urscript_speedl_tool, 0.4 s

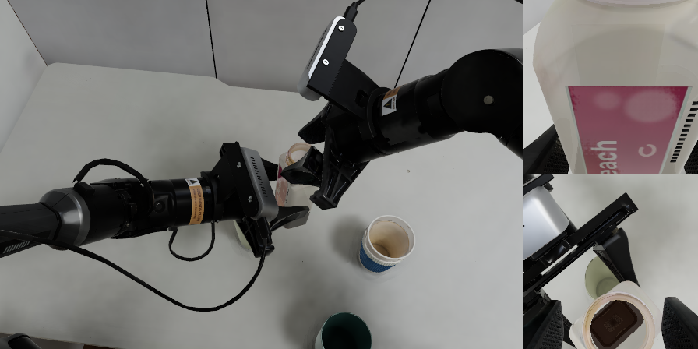R 47 408 269, -58 78 24, 38 1 92, 52. L 40 505 269, 87 39 29, 32 0 -95, 57. Camera 717, 0 86 51, 100 0 0

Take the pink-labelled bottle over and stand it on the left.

speedl(in_tool([-0.091, -0.003, -0.120, -0.16, 0.12, 0.20]), a=5) # right
rq_move(112) # right
speedl(in_tool([-0.019, -0.045, -0.047, 0.14, 0.00, -0.05]), a=5) # left
rq_move(124) # left
